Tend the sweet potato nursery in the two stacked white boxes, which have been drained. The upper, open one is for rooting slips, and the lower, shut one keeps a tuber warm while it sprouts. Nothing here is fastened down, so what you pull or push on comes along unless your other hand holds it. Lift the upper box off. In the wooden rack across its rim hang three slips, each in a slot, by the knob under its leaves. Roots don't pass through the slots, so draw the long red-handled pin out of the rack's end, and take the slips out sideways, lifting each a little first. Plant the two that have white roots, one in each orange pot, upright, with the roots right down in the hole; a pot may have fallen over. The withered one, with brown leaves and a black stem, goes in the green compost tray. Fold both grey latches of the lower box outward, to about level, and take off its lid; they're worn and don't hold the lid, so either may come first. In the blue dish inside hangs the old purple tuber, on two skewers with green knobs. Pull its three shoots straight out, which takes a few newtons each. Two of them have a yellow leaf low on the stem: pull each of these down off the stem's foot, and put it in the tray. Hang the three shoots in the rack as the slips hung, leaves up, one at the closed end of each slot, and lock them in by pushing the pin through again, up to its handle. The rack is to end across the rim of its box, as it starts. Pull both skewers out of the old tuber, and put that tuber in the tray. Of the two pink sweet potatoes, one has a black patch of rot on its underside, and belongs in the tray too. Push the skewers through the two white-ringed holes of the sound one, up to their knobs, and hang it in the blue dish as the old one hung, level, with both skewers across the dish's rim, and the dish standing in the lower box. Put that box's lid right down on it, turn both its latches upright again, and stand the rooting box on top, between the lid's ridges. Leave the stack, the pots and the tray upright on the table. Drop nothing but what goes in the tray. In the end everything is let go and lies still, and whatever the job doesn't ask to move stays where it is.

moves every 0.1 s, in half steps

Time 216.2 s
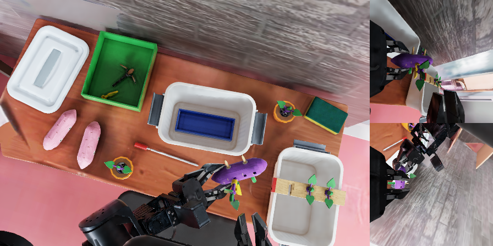C580 R534700233481485597587452510023e559657121 L528723257581535548538532413043e411681190

R443512490520484486500 L516478496509484490490
R471508496510492492500 L509488496504492494490
R492502501 L506496493e499502503
hold
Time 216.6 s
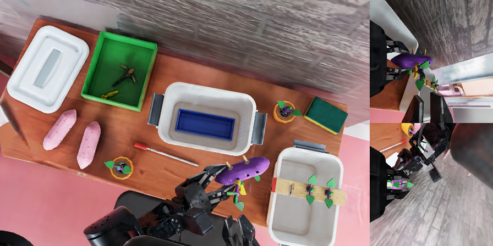C580 R529701232475480595584447511024e558661123 L529721256579531553543533416043e413681188

hold
hold
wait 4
R498500524499500503500
R497498550495498504500
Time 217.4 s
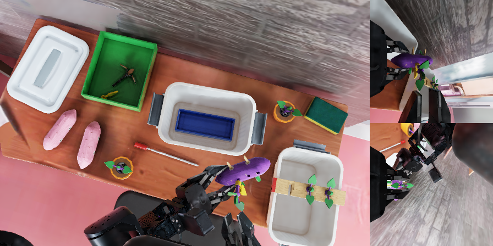C580 R528702235475481595585448512024e558662124 L530721256579530553543533416043e413681188

R501500553
R503504542
R504508522502502499477
R503504507502502499477
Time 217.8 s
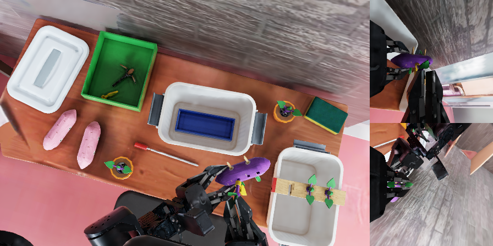C580 R529702242475481595585449512010e558666127 L530721256579530553543533416043e413681188

R500502500500500500486e509500501
R501500502500500500495e511500500
R500500500500500500495
R500500500500500500495
